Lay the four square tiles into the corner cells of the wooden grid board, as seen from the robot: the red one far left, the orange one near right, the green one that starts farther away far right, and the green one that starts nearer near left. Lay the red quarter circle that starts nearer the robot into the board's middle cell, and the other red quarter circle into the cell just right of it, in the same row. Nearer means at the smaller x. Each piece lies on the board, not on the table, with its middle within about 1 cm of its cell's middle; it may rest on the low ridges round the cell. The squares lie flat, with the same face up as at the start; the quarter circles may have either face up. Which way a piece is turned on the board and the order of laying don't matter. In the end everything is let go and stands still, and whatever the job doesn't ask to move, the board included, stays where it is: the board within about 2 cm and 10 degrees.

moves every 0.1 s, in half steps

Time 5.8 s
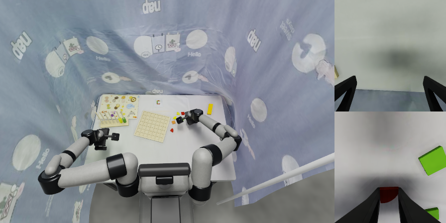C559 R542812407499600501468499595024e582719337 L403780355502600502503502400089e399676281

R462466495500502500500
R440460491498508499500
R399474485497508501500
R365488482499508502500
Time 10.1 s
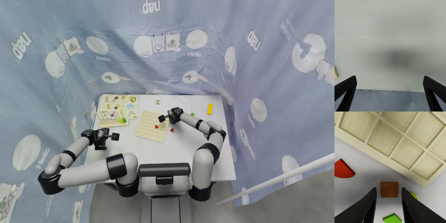C559 R512810409500600500470500595033e565725346 L403780355502600502503502400089e399676281

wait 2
R502506501
R506512501
R504510500
R498506499
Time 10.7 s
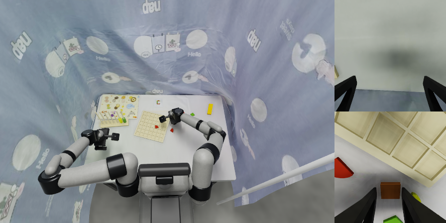C559 R513812409500600500470500595033e566725345 L403780355502600502503502400089e399676281

hold
R496500503
R494500499
R496500500
R496500500
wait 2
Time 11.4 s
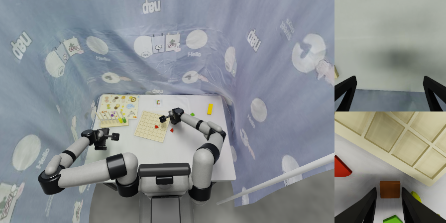C559 R514812410500600500470500595033e566725345 L403780355502600502503502400089e399676281

R498500499499500502487
R498500499499500502487
R498500499500500500493
hold
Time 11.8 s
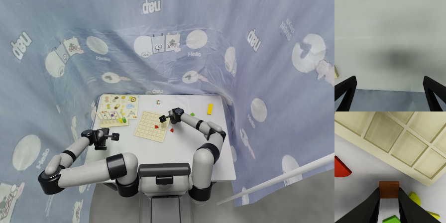C559 R513812410500600500470500595024e566725345 L403780355502600502503502400089e399676281

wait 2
R497486496500500500507
R495474496
R473464463500494500500
R463462438500490500500
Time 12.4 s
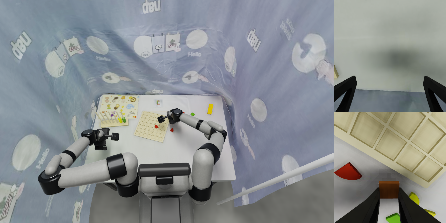C559 R510809407499600501468498595024e567724345 L403780355502600502503502400089e399676281

R439480405498486499500
R433492393499484497500
R434498396498484499500
R437496413502486501500
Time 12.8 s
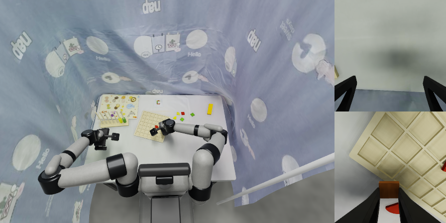C559 R497808383500600498457501590024e567723344 L403780355502600502503502400089e399676281

R450500443504490502500
R462508458502490501500
R484514483
R492518489
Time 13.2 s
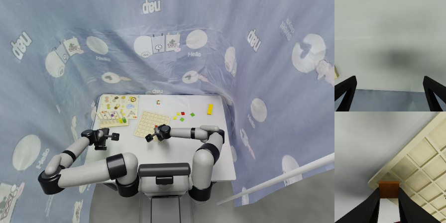C559 R490809376499600500452500588024e565725344 L403780355502600502503502400089e399676281

R497510496
R502504501
hold
hold
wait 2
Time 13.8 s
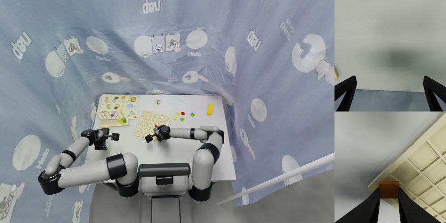C559 R490810375499600500452500588024e564726344 L403780355502600502503502400089e399676281

hold
hold
hold
R500500500500500500531
R500500500500500500531
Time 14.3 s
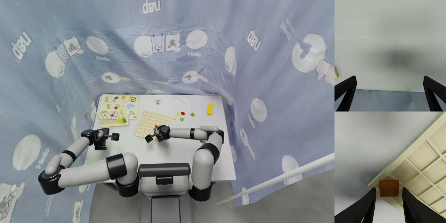C559 R490810376499600500452500588043e564725344 L403780355502600502503502400089e399676281

R504490502500500500519
R506478505
R535474530
R560476551500498500500
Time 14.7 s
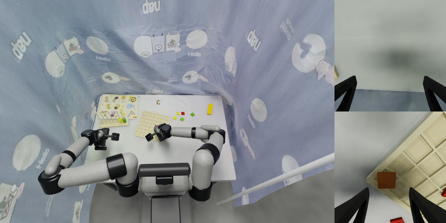C559 R492807379498600501451499587053e567723344 L403780355502600502503502400089e399676281

R594486573
R609496583498498499500
R616500586
R614500585499498497500
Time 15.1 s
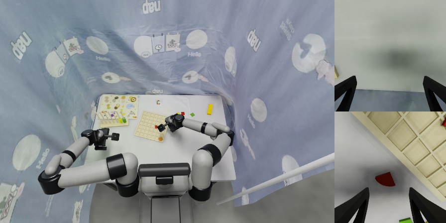C559 R512806396499600501449498586053e575718342 L403780355502600502503502400089e399676281

R607498582
R606496584498498499500
R606498584498496499500
R607500582
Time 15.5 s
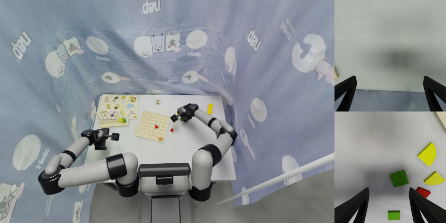C559 R535805415500600501448499585053e576717342 L403780355502600502503502400089e399676281

R590510567
R565516555497494501500
R533528533496494503500
R516532518
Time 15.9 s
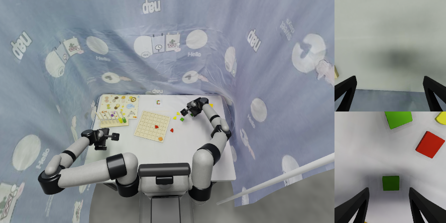C559 R550808426501600501447500585053e570720346 L403780355502600502503502400089e399676281

R499530506
R494520504
R495510502
R495504502
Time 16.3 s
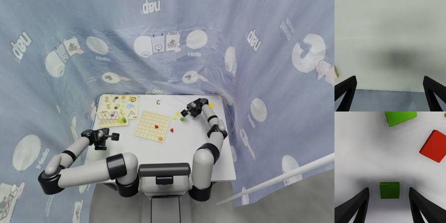C559 R550812426500600500447500585053e566722347 L403780355502600502503502400089e399676281

R496502500
R496500500
hold
hold
hold
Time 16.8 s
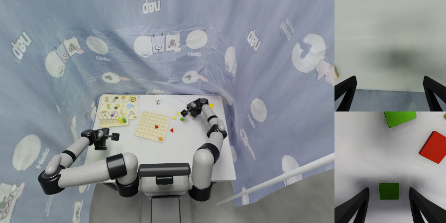C559 R549812426500600500446500584053e566722347 L403780355502600502503502400089e399676281

hold
hold
hold
R500500500502498501467
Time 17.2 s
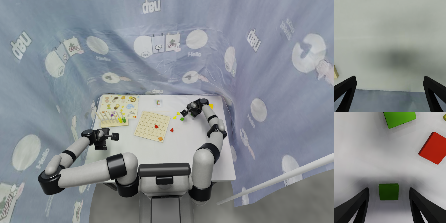C559 R549812427499600500446499584046e566722347 L403780355502600502503502400089e399676281

R500500500500498500467
R501500498500500500481
hold
hold
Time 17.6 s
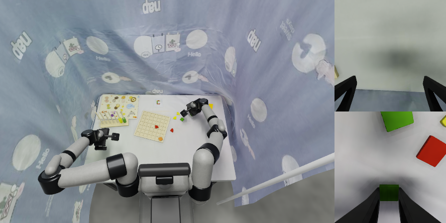C559 R548812427499600501445499584024e566722347 L403780355502600502503502400089e399676281

hold
hold
hold
hold
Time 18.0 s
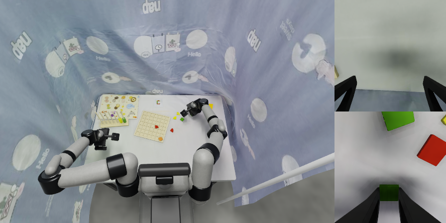C559 R549812426499600500446499584024e566722347 L403780355502600502503502400089e399676281

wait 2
R497488501500500500495
R496476500500500500507
R465468494
R438460495501502498500
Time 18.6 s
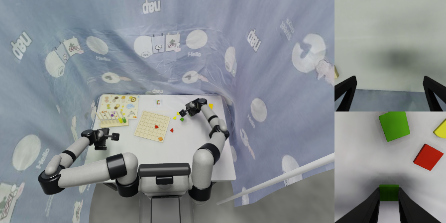C559 R544809425499600500447500585024e568721346 L403780355502600502503502400089e399676281

R400472488501504498500
R377484484502504501500
R363494477501502503500
R358494477499502502500
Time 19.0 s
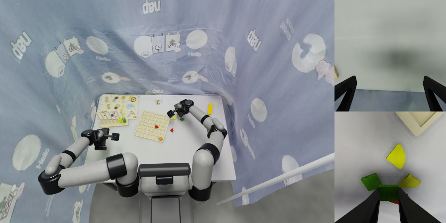C559 R522807421500600500451500587024e565721347 L403780355502600502503502400089e399676281

R373496479499502502500
R386498484501502503500
R419506488
R445514489
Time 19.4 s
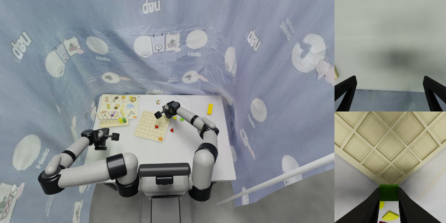C559 R502807418498600500452499588024e556724350 L403780355502600502503502400089e399676281

R474518494
R491520500
R497512501
R495504502
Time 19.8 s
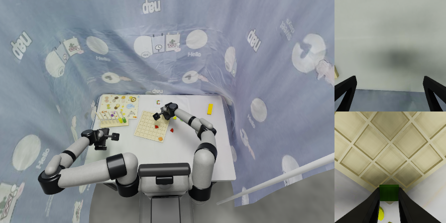C559 R501810416499600499452500588024e554726350 L403780355502600502503502400089e399676281

R496498505
R496498505
R496498505
R496498505
R496498505
hold
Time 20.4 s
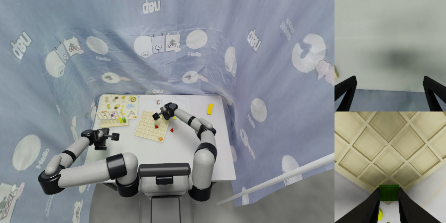C559 R500810417499600500452500588024e553726350 L403780355502600502503502400089e399676281

hold
hold
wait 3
R500500500500502500531
R500500500500502500531
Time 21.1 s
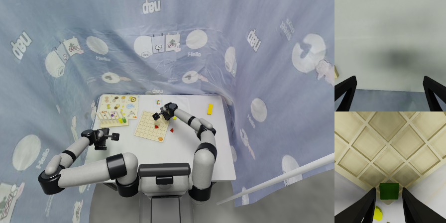C559 R500810417499600500452500588035e553726350 L403780355502600502503502400089e399676281

R506488501500498500519
R513476500500496500500
R553474496500480500500
R596480494499464497500
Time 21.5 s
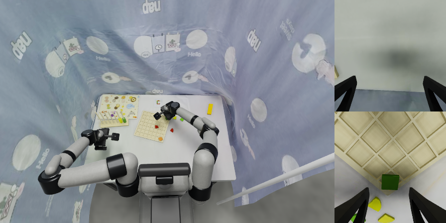C559 R504805417498600501442498582053e558723349 L403780355502600502503502400089e399676281

R631500494498460495500
R634512493499458497500
R597522495501470498500
R567530499501486498500
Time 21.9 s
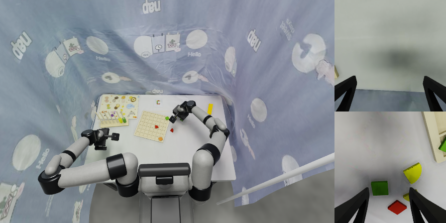C559 R526808416499600501424499565053e568719346 L403780355502600502503502400089e399676281

R531528495498490499500
R513526491497494501500
R503516495
R497508496
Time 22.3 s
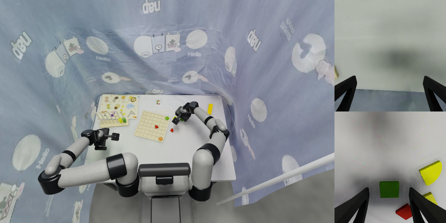C559 R529812416499600501422499563053e568721346 L403780355502600502503502400089e399676281

R497504496
R499504497
R499504497
R498504495
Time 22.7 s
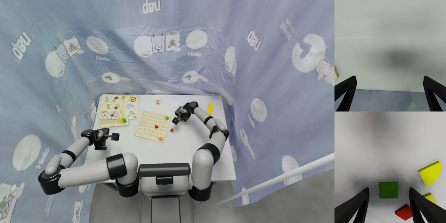C559 R529812416499600501422499562053e568721346 L403780355502600502503502400089e399676281

R499502497
hold
hold
R499502497500500500467
R501502498500500500467
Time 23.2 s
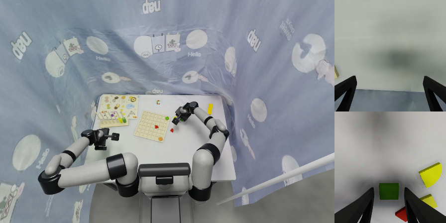C559 R529812416499600500422499562032e568721346 L403780355502600502503502400089e399676281

R502500501500500500481
hold
hold
hold
R498488499500500500495
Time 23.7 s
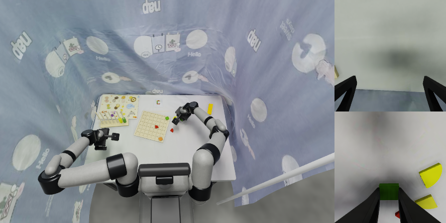C559 R529812416499600500422499562024e568721346 L403780355502600502503502400089e399676281

R498476499500500500507
R469462490500504500500
R452452484501510498500
R410464471500512500500
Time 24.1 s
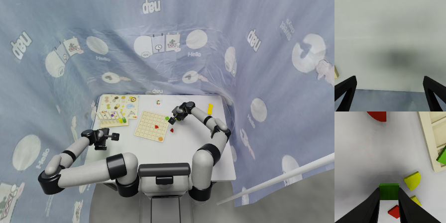C559 R521806413499600501424499565024e569719345 L403780355502600502503502400089e399676281

R389482463500516500500
R376496454498516499500
R365496449497514501500
R365498449497516501500
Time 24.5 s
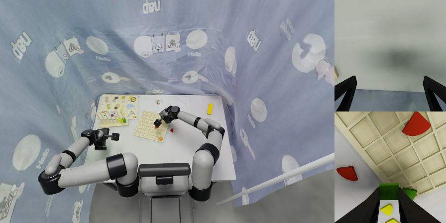C559 R498804405500600501433499574024e561721348 L403780355502600502503502400089e399676281

R367498448497516501500
R366498447499516502500
R365498449499514502500
R367498450499514502500
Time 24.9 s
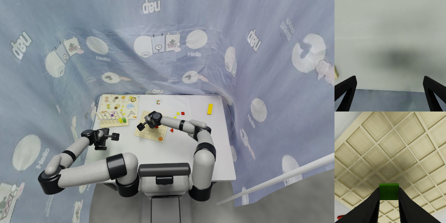C559 R471804396499600501442499582024e545726350 L403780355502600502503502400089e399676281

R373500451498516499500
R386502455498514499500
R398504458497512501500
R431514472497510501500
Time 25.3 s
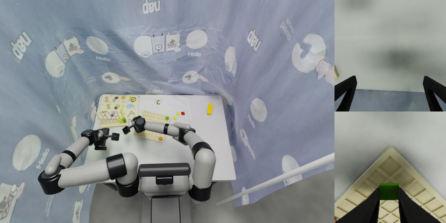C559 R450805388499600500450500587024e527730349 L403780355502600502503502400089e399676281

R457524479498506499500
R481524489
R496520494
R500510500
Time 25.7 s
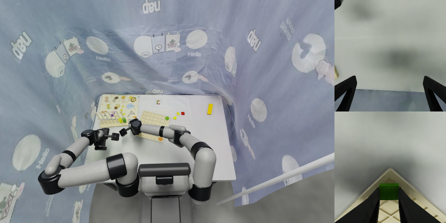C559 R447809386500600499452501588024e521732347 L403780355502600502503502400089e399676281

hold
hold
hold
hold
R500500500502502501531
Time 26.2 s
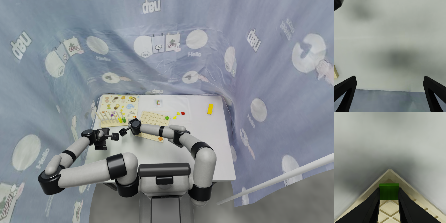C559 R446809386500600500452500588029e521732347 L403780355502600502503502400089e399676281

R500500500500502500531
R504490500500502500519
R505476498500504500500
R539470503500522500500
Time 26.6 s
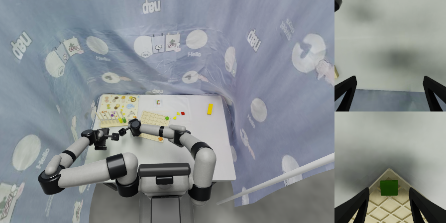C559 R446806385498600501455499589053e523731347 L403780355502600502503502400089e399676281

R579476511498540499500
R622494518497558496500
R640502522499570497500
R643502521500572500500
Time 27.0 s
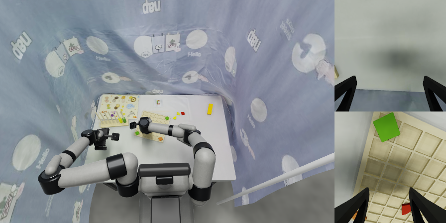C559 R468804389499600501496499600053e536733348 L403780355502600502503502400089e399676281

R639504515497572501500
R641508511496572498500
R638508512498572499500
R621512511498562499500
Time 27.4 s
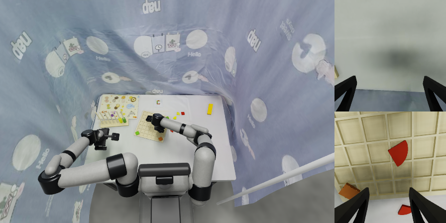C559 R492806392498600499539501592053e551736347 L403780355502600502503502400089e399676281

R620512513500564500500e567498490
R604516518501554498500e553510486
R586534510500540496500e537520482
R543538494496518498500
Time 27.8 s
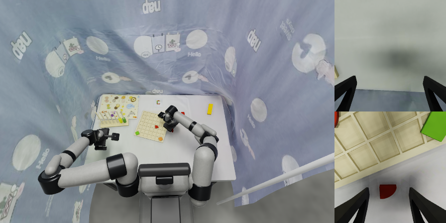C559 R508810395501600501564499577053e558736345 L403780355502600502503502400089e399676281

R509524491496506503500
R502508501
R500504504
hold
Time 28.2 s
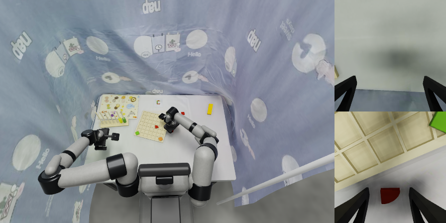C559 R509812394500600500565500576053e559738344 L403780355502600502503502400089e399676281

Re502488505
Re503488504
hold
hold
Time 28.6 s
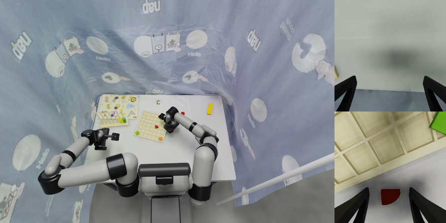C559 R508812394499600500565500576053e558737345 L403780355502600502503502400089e399676281

hold
R502498501500500500467
R500498500500500500467
R502498501500500500481
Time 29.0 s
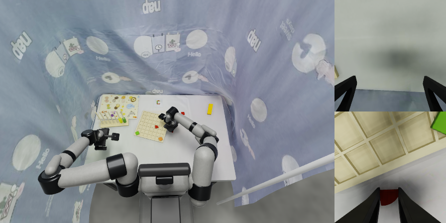C559 R508812394499600500565501576024e558737345 L403780355502600502503502400089e399676281

hold
hold
hold
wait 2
R500494500500500500495
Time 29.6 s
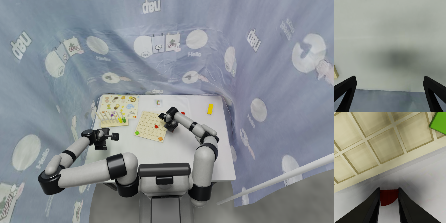C559 R508812394499600500565501576024e559736345 L403780355502600502503502400089e399676281

R498486499500500500507
R499476502
R495468502
R461468508500496500500
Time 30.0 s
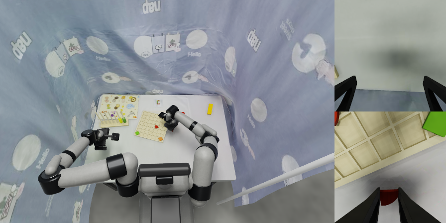C559 R508808395500600500565501576024e557735346 L403780355502600502503502400089e399676281

R424468515500490500500e440460533
R380476525502484501500e394436545
R356478538503482504500
R361486536503484504500
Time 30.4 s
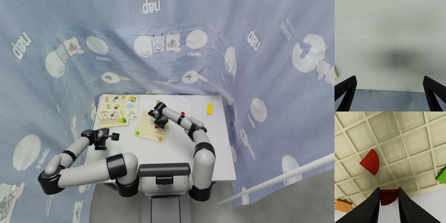C559 R488806400500600499559501581024e538725352 L403780355502600502503502400089e399676281

R370490527504484502500
R406506515502488501500
R434514504501490503500
R462516500
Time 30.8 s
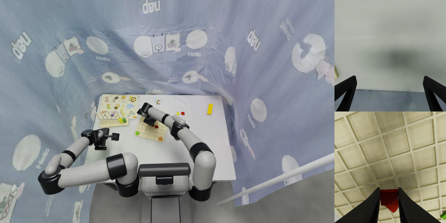C559 R472808403499600500553500585024e517718351 L403780355502600502503502400089e399676281

R486518498e463492489
R490512493e477494493
R488502492
R486496496
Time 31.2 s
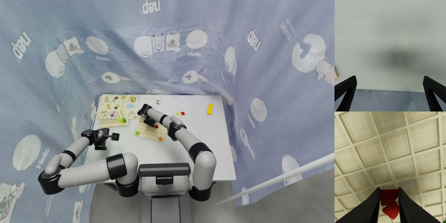C559 R472810403500600500553500585024e514717349 L403780355502600502503502400089e399676281

R491498496
R491498496
R492498498
R494498499
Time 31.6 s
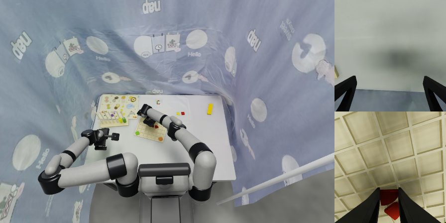C559 R472810403499600500553501585024e513717349 L403780355502600502503502400089e399676281

R496498500
hold
hold
R500500500500500500531
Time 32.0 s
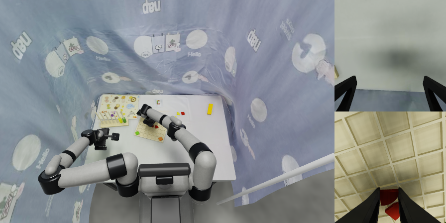C559 R471810403499600500552501585029e513717349 L403780355502600502503502400089e399676281

R498500499500500500531
R502488501500502500519
R504476502
R539470516509516509500
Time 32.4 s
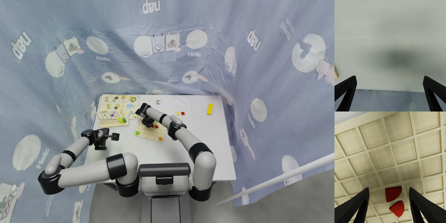C559 R468806403495600501553502585053e518717350 L403780355502600502503502400089e399676281

R583476535515532516500
R642498550518548518478
R663518553522556519478
R652524543525554523489
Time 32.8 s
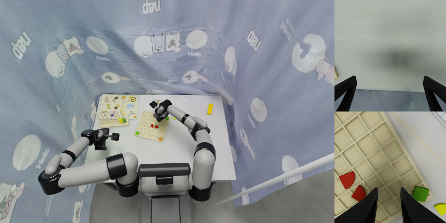C559 R489803414481596521577501564030e547723351 L403780355502600502503502400089e399676281

R645518544527554522500
R651502556533554514500e553374490
R653474584543558512500e529398490
R634474577540552508500
